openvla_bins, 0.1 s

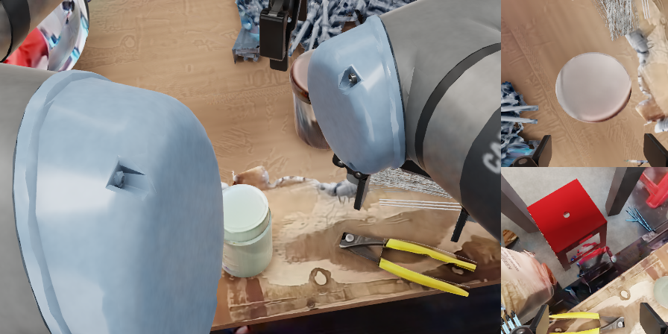R 144 50 620, -6 77 63, -91 -31 28, 88. L 48 -154 832, 5 58 82, -31 79 -54, 88. Camera 743, -6 -58 -81

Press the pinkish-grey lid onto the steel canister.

128 128 128 128 128 128 255 128 128 128 128 128 128 255
